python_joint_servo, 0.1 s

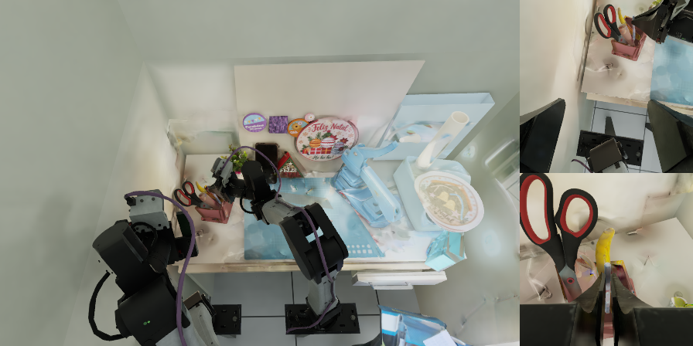R joints 29 107 55 35 -41 -12, 372 159 131, 32 92 -22, 95 -32 1, 5. L joints 36 44 87 -80 22 16, 141 205 352, 82 13 -56, 15 -99 0, 87. Camera -84 -14 985, 51 2 -86, -1 -100 -2
right.servo_j([0.504, 1.868, 0.968, 0.604, -0.708, -0.201])
right.gripper.move(0.005)
left.servo_j([0.626, 0.768, 1.522, -1.405, 0.389, 0.286])
left.gripper.move(0.087)

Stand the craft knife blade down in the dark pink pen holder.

right.servo_j([0.497, 1.901, 0.949, 0.686, -0.738, -0.208])
right.gripper.move(0.000)
